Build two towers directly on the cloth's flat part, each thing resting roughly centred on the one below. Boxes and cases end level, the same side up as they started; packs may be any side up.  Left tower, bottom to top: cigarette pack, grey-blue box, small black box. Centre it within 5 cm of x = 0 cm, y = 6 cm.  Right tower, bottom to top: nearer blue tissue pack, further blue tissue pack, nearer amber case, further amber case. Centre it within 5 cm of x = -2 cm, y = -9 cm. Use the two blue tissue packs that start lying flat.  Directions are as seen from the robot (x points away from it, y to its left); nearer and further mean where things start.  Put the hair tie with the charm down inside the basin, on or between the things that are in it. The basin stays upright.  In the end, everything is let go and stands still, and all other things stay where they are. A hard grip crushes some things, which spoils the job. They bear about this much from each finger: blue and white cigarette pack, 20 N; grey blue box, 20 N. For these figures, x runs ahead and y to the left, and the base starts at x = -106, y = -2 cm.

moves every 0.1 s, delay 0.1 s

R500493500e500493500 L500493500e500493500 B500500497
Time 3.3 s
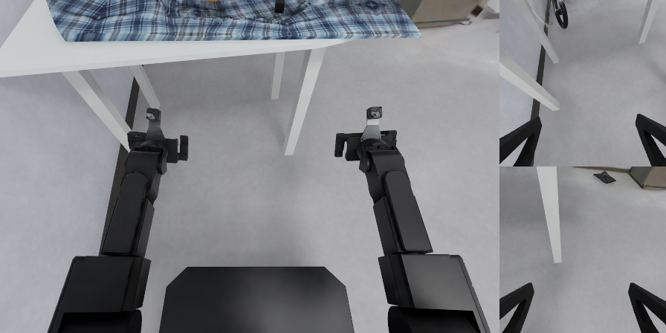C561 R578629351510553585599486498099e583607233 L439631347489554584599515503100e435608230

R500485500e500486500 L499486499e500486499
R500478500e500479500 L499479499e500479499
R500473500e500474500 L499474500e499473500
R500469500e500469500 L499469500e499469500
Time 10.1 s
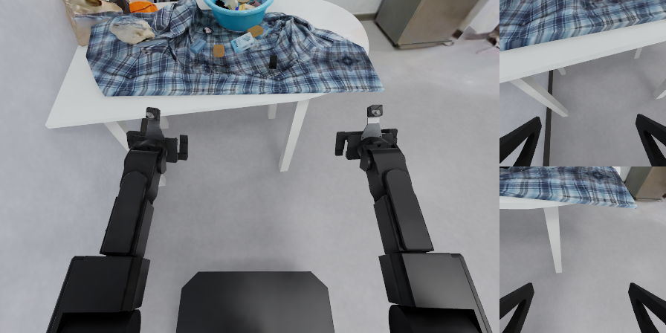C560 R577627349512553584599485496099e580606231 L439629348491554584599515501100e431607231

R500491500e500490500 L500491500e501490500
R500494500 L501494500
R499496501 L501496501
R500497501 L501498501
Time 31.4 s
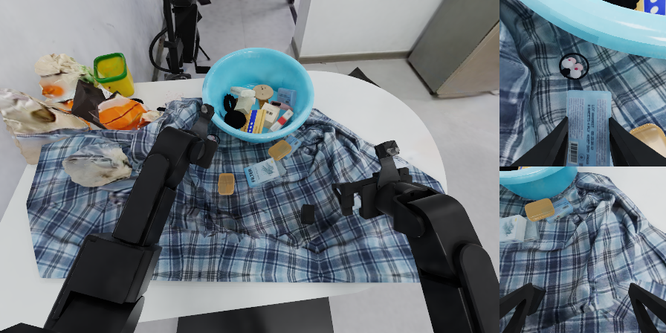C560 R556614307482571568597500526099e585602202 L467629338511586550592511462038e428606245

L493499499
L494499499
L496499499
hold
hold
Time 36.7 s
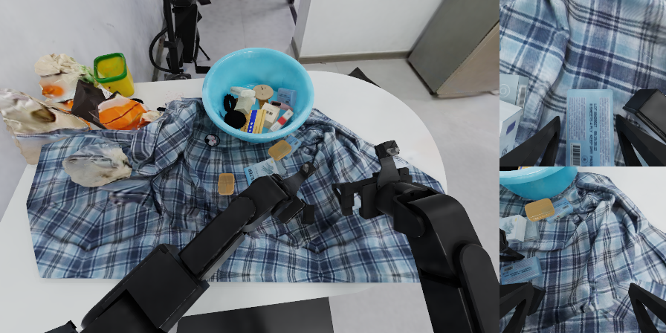C560 R556614307482571568597500526099e585602202 L524642308539587530561500421059e442608246

L501496501
L501496501
L501496501
L497482498
L494467496
L482457504505506493500
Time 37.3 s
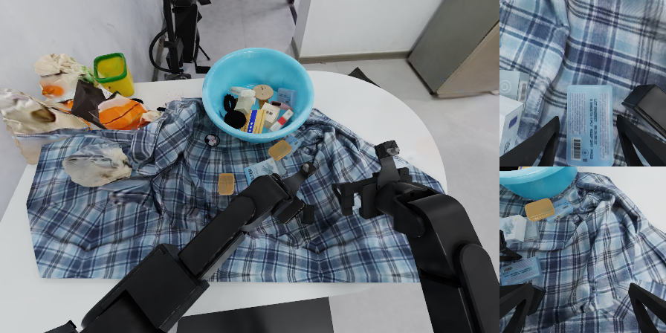C560 R556614307482571568597500526099e585602202 L523640307538588529560500420060e440608247

L466459512508511489500
L439473526511511491508
L436480529511511491508
L438489526510512492509
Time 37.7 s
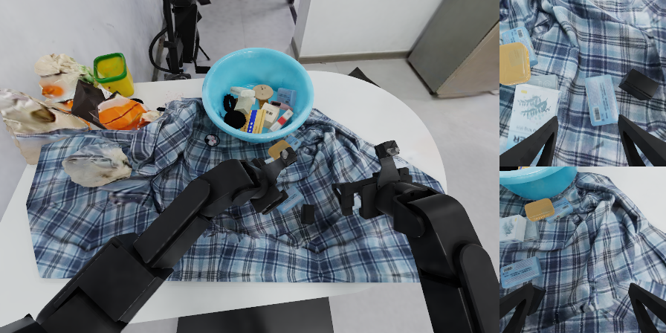C560 R556614307482571568597500526099e585602202 L512626310557577528545499411065e424603249

L440494524509512491505
L455513524506509494505
L471527523504506497500
L496529515
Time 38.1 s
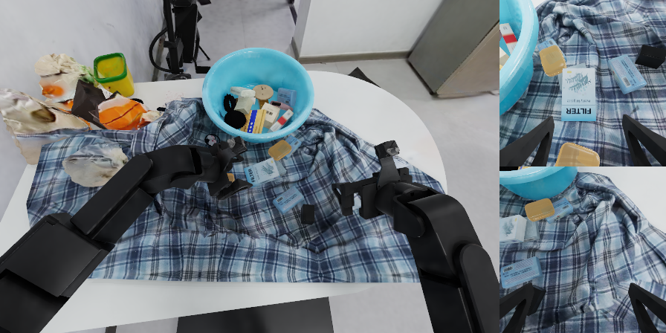C560 R556614307482571568597500526099e585602202 L495624319573564526528507404072e405593253

L508526509
L513515502
L509506498
L500502500
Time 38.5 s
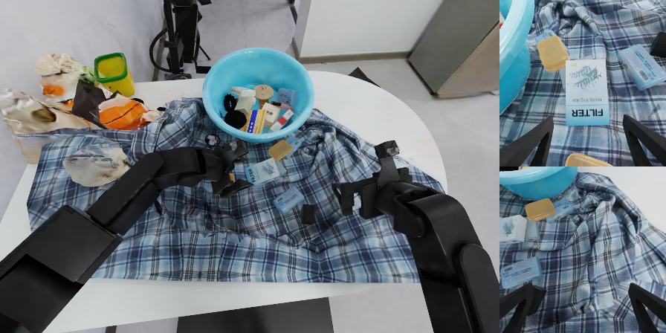C560 R556614307482571568597500526099e585602202 L496631322573564525527507404073e408594256

L499502501
L498502501
L499502501
L499502500
hold
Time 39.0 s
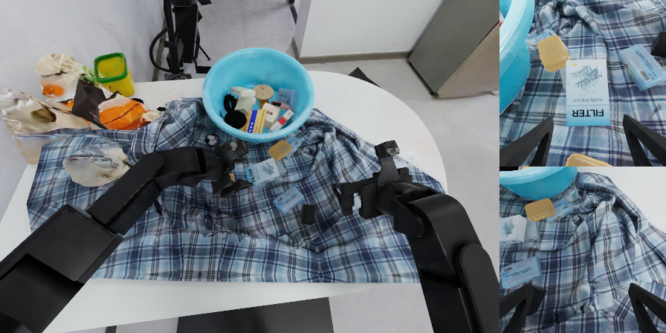C560 R556614307482571568597500526099e585602202 L496631322573564525527506404073e408594257

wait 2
L508504502500501499500
L516509504499502498500
L520512505
L519511504
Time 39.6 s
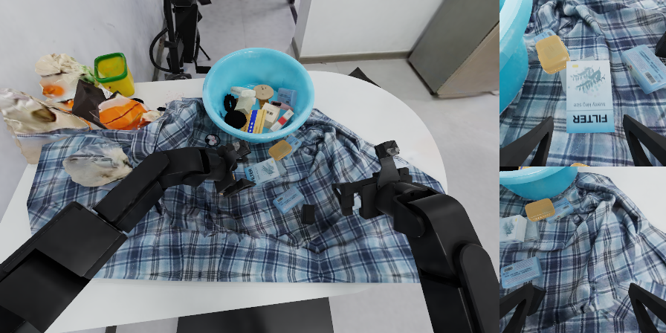C560 R556614307482571568597500526099e585602202 L499634324574563524526506404073e410594258

L512510502
L508509501
L505506501
L504504501
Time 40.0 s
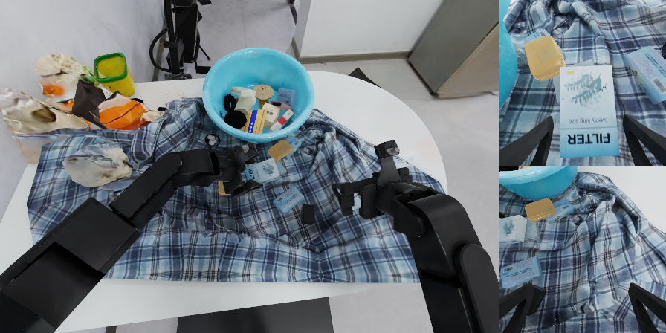C560 R556614307482571568597500526099e585602202 L503638324574563523526505403073e414595260

L504501501500500500495
L503499500500500500495
L503498500500500500495
L503498500501500500495
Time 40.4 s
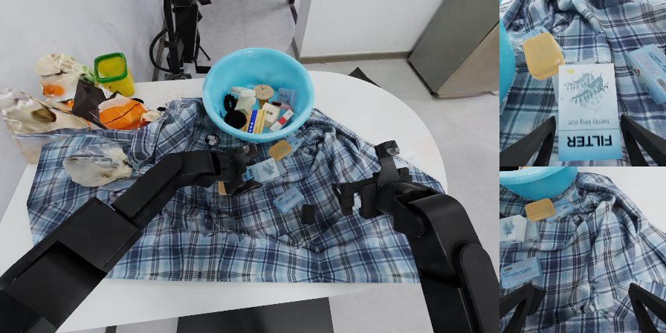C560 R556614307482571568597500526099e585602202 L503639325574563523526505403068e414595261

L504498500501500499495
L503498499500501499495
L503498498500501500495
L501499500500500500495
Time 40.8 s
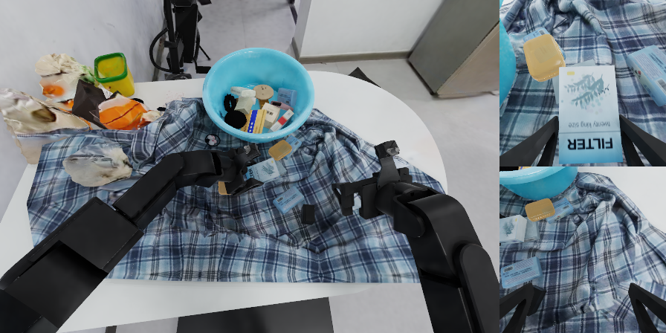C560 R556614307482571568597500526099e585602202 L504638325574563523526505404060e415596261

L501498500500500499495
L501498500500500500495
L500499500500500500495
L501498500500500500495
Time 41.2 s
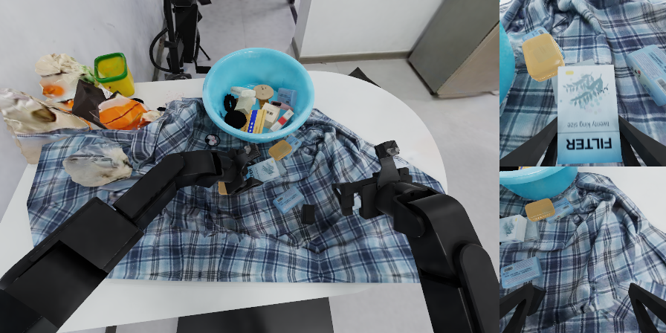C560 R556614307482571568597500526099e585602202 L504639325574563523526505404056e415596261

L496488499500500500507
L493477498
L486469497
L477469497
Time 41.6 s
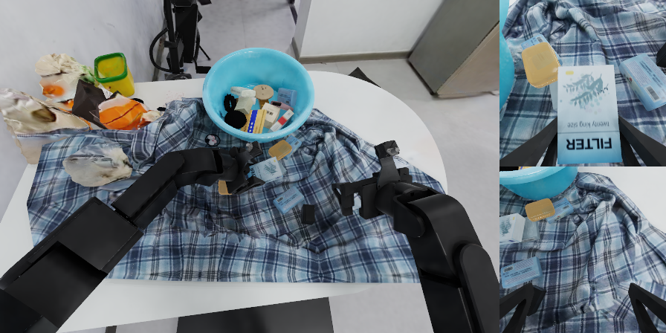C560 R556614307482571568597500526099e585602202 L505634323575563521525503403056e414595261

L480481499
L489493498
L495500497
L495501497
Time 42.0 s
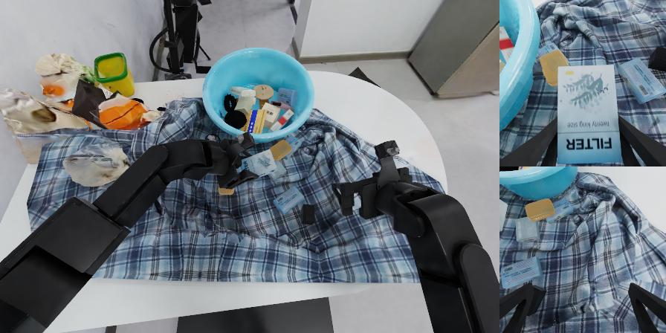C560 R556614307482571568597500526099e585602202 L500627324575563523525505403056e410594260

L495501498
L495501497
L495500499
L496499500
L497499501
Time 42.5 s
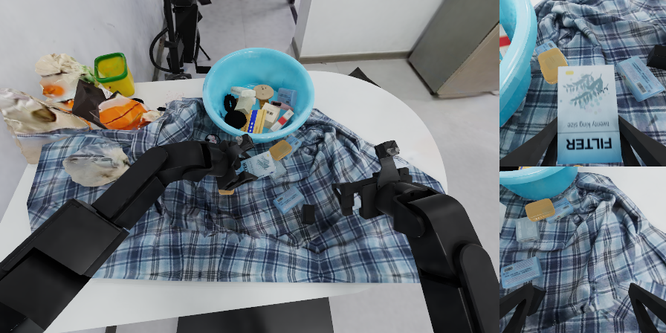C560 R556614307482571568597500526099e585602202 L500628323574563523525505403056e410594259

hold
hold
hold
hold
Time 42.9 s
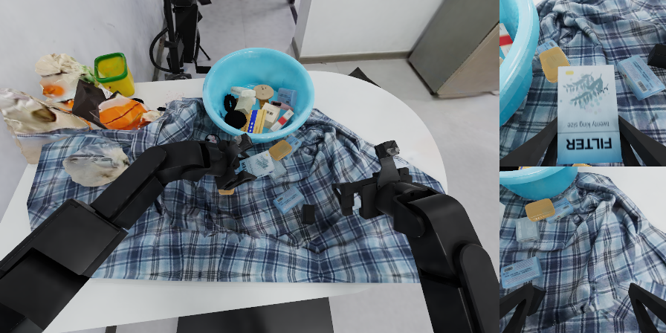C560 R556614307482571568597500526099e585602202 L499628323574563523526505403056e409594258

hold
L500498498499494501500
L499497496498489501500
L503495490497486500500
L505493490497484500500
L510490490497483499500
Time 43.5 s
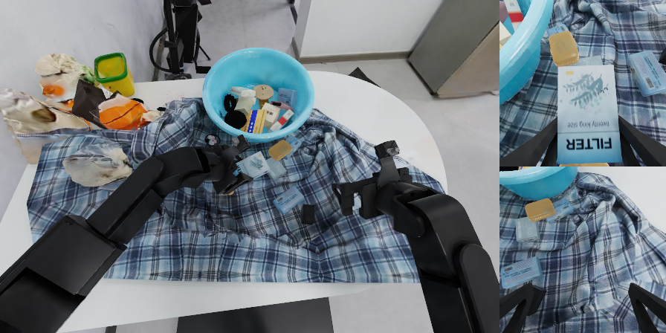C560 R556614307482571568597500526099e585602202 L495629322566568533543503410056e410597251

L512491490498483500500
L510493489498482499500
L509494489497482499500
L508496488497482500500
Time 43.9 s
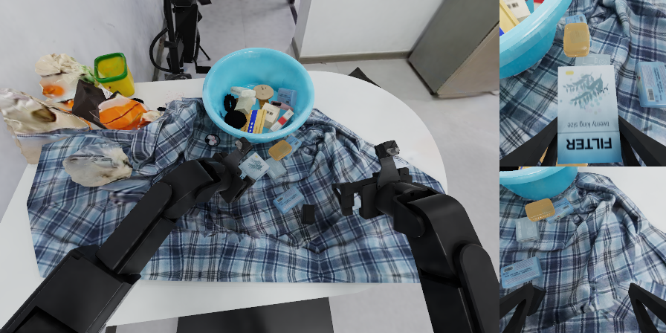C560 R556614307482571568597500526099e585602202 L495628319553571546565500424056e417603240

L508495490498482500500
L508497489497482499500
L508499489497482499500
L507500489497482499500
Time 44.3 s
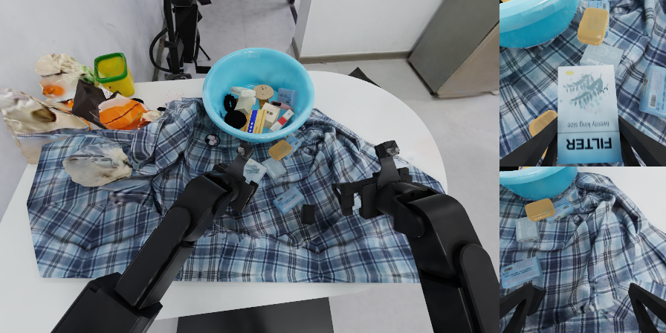C560 R556614307482571568597500526099e585602202 L495629315537575555583500445056e427608229

L507501489496482499500
L506503490496482500500
L507503491496481500500
L507507491496481500500
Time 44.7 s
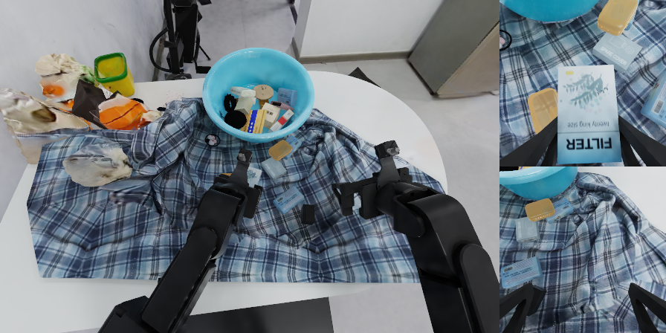C560 R556614307482571568597500526099e585602202 L494631311519578559595500469056e440610221

L508512491495482500500
L507518493495488501500e520500498
L507518495496493500500e505500505
L506516497498498501500
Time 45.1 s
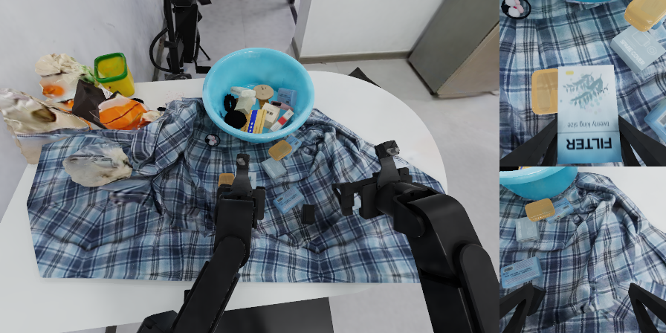C560 R556614307482571568597500526099e585602202 L494634308505581559600499492056e451611216

L504512500499499501500
L503511500499498501500
L504510500e495500510
L505510500e492500512
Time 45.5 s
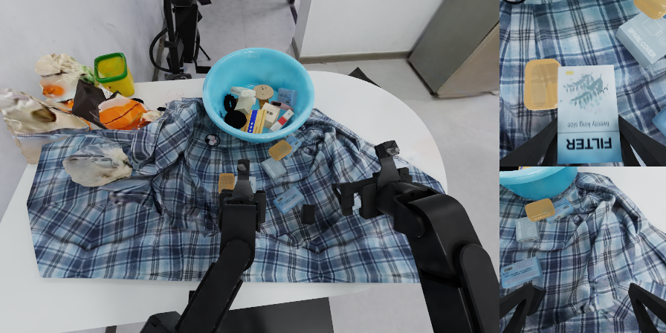C560 R556614307482571568597500526099e585602202 L494639307503582558600499497056e450611217

L506508502500503502500
L503506503
L504504502
L504502502e497500508
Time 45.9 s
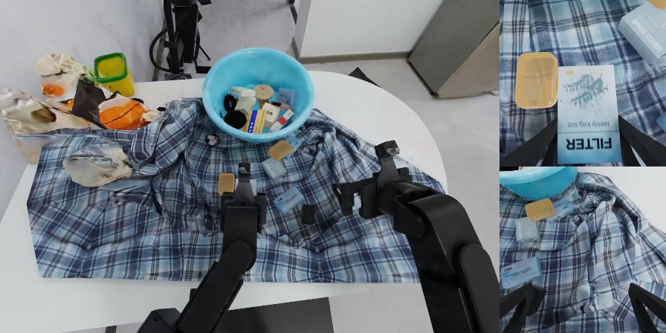C560 R556614307482571568597500526099e585602202 L494641307502582557600500496056e448611218

L504501502e497500508
L503500503
L503501503
L503500502
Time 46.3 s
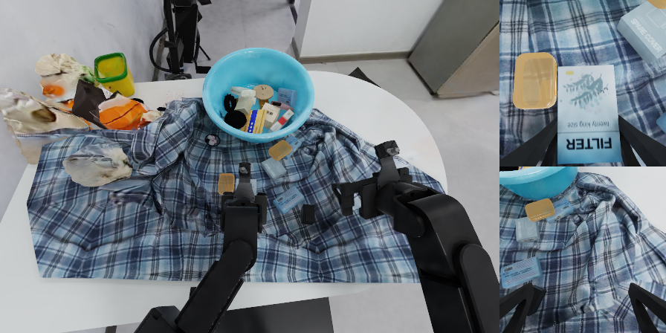C560 R556614307482571568597500526099e585602202 L495641307503582557600500496056e448611219

L502501500
hold
hold
hold
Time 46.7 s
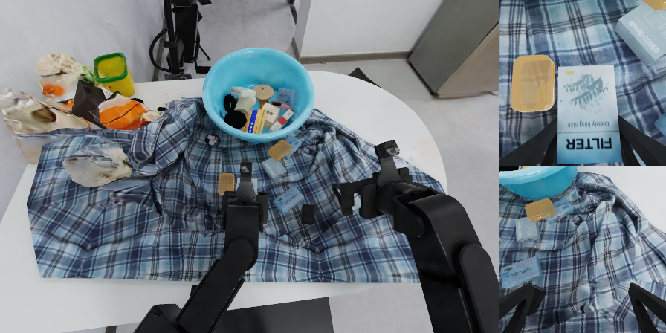C560 R556614307482571568597500526099e585602202 L495641308503582558600500495056e448611220

L500501500
L500503500
L500503499500500500522
L500502499499500500522
L500500499500500500515e496499503
L500497500
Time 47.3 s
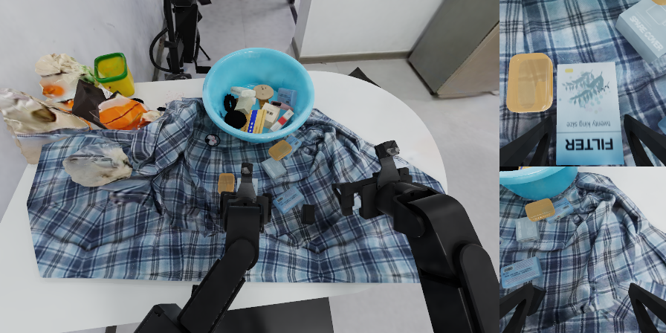C560 R556614307482571568597500526099e585602202 L495642308502582557600501495076e448611220

L500497501
L498497502
L498497502
L498483497
L498469493
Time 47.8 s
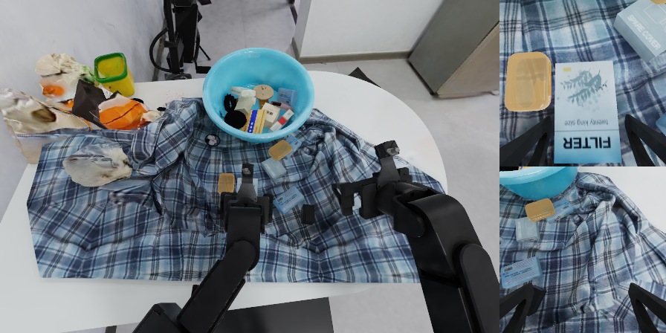C560 R556614307482571568597500526099e585602202 L495642307502582556600501495077e447611221

L486466515510496500495
L476473536516491499495
L464487547517489502495
L460493553518488502495e489499525
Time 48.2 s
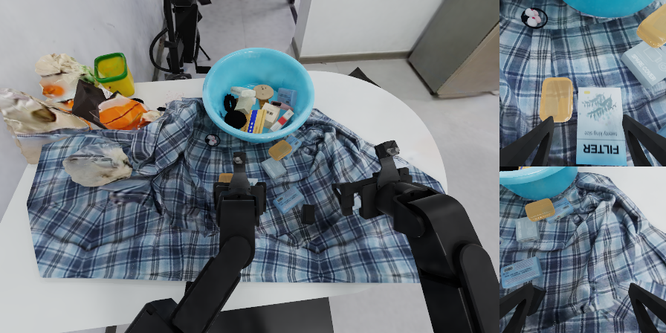C560 R556614307482571568597500526099e585602202 L490632315498573568600501502072e445611223

L460502550515488503495e491498526
L460504550515488504495
L467509547511490503495
L475516542506493502495
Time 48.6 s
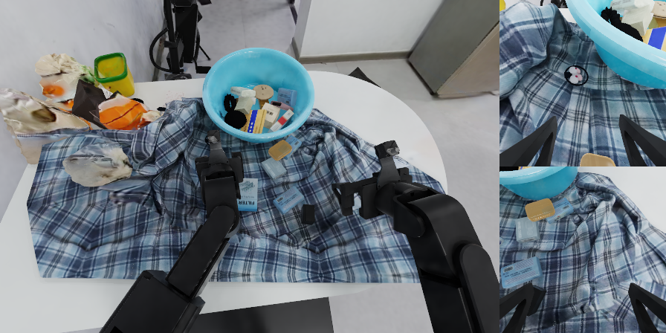C560 R556614307482571568597500526099e585602202 L475629336485553584598500517064e443610233

L486519532502496501495
L493518524499498500495
L502513511498500499495
L503506503498500500495e501498506
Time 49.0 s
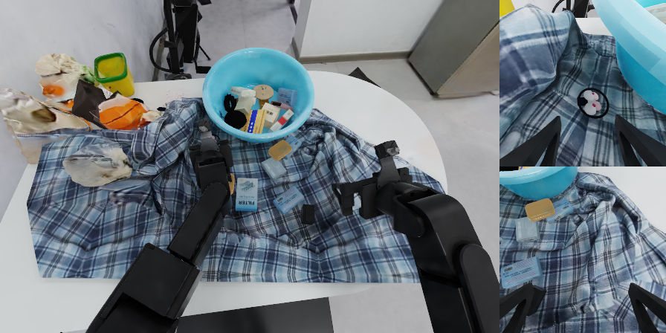C560 R556614307482571568597500526099e585602202 L468634349480549585598501522056e443609242

L504502499499500499495
L504500500500500499495
L504500500
L504500500
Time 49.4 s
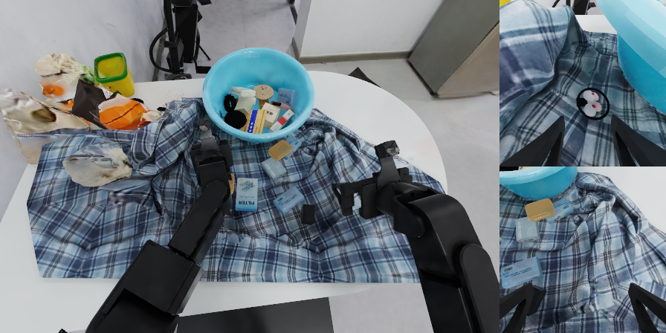C560 R556614307482571568597500526099e585602202 L468635349480550585597500522048e443609243

L503501499
L503500500
L502500500
hold
L502499500
L502499500
L502499500
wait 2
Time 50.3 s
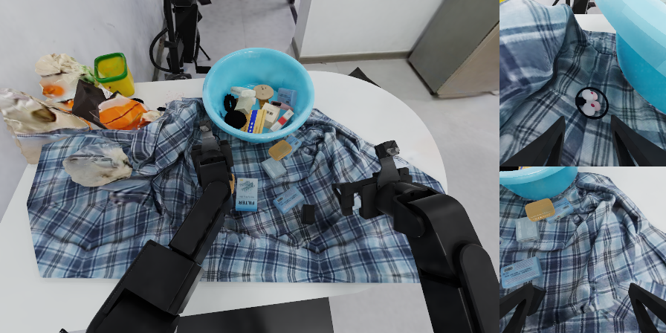C560 R556614307482571568597500526099e585602202 L469636349480550585597500522048e443609243

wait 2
L499503508
L498505515
L496506516
L495506512
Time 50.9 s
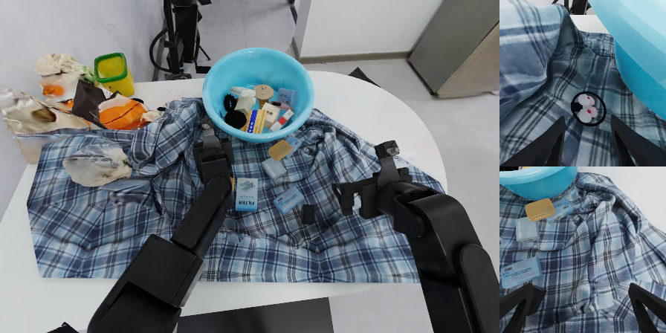C560 R556614307482571568597500526099e585602202 L469636353481549585598500522048e444609246

L494509508
L493508507
L495505506e496497509
L495505505e495497508
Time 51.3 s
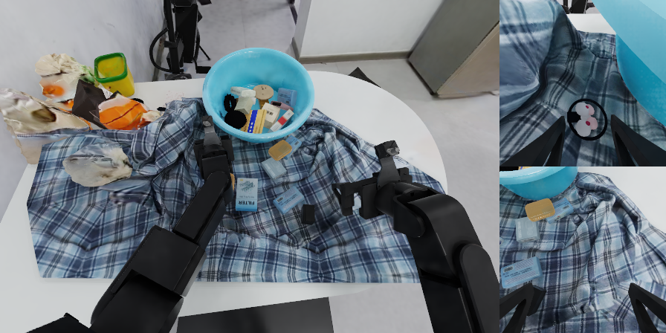C560 R556614307482571568597500526099e585602202 L469639356481550585598500522048e444608249

L494504505
L492505502
L492506501
L492505502
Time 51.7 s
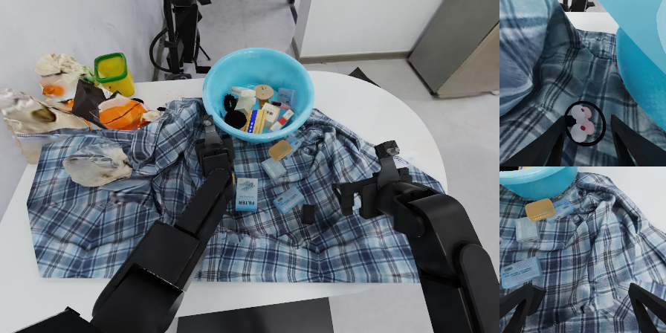C560 R556614307482571568597500526099e585602202 L469640357481550585597499522048e444607251

L492504501
L493502500
L493502499
L493502499
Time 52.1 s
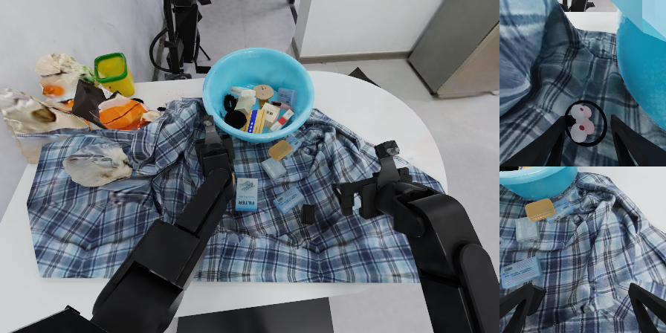C560 R556614307482571568597500526099e585602202 L469641358481549585598499522048e444607252

L493502499
L494502499
L494502499
L495501499
L497501499
L498500500
hold
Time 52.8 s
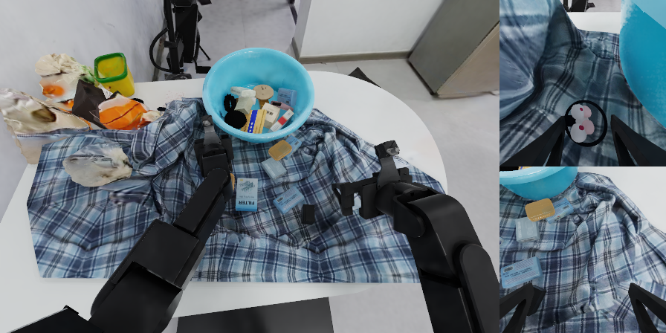C560 R556614307482571568597500526099e585602202 L468641358481549585598500522048e443607252

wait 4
L498498499499499500509
L497496499499499500509
L496494500500500500506
L496492500
L498493500
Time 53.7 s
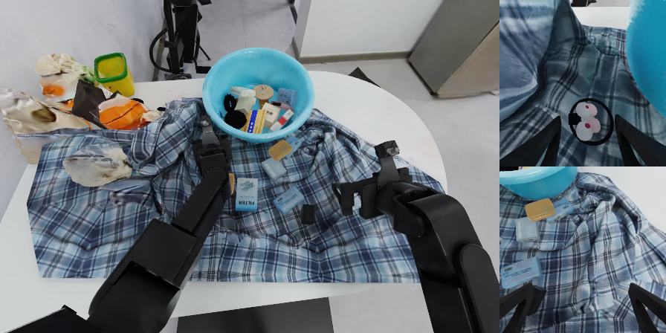C560 R556614307482571568597500526099e585602202 L467642358480552583597501523056e443607252

L500493500
L504493500
L504493500
L504493500
